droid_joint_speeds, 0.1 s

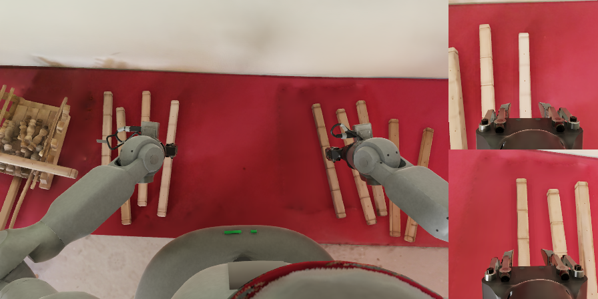R joints -34 40 -32 87 83 -38 30, 449 -278 84, 34 6 -94, 17 -98 0, 46. L joints 42 -47 22 -88 -84 37 -42, 448 232 86, 35 -2 -94, -5 -100 0, 46. Camera 114 47 1247, 27 1 -96, 2 -100 0

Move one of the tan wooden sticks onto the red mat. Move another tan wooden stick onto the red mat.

[-0.07, 0.07, -0.06, -0.10, -0.09, 0.12, -0.04, 0.53, 0.04, -0.05, 0.07, 0.12, 0.11, -0.10, 0.08, 0.53]
